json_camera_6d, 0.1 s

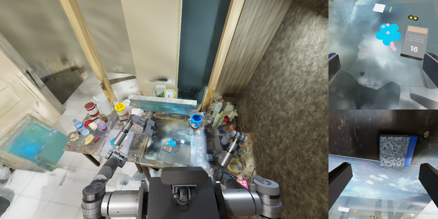R 432 368 1199, -20 65 73, 0 75 -67, 64. L -57 219 1269, 70 51 50, -13 78 -61, 78. Camera 1243, -3 -66 -75
{"right": {"position": [0.432, 0.368, 1.199], "rotation": [0.979, 0.137, 0.149, -0.002, 0.745, -0.667], "gripper": 0.064}, "left": {"position": [-0.057, 0.219, 1.269], "rotation": [0.701, -0.357, -0.618, -0.133, 0.785, -0.605], "gripper": 0.078}}

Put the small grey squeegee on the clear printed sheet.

{"right": {"position": [0.426, 0.381, 1.202], "rotation": [0.986, 0.120, 0.118, -0.011, 0.745, -0.666], "gripper": 0.065}, "left": {"position": [-0.054, 0.221, 1.268], "rotation": [0.701, -0.353, -0.620, -0.140, 0.784, -0.605], "gripper": 0.078}}
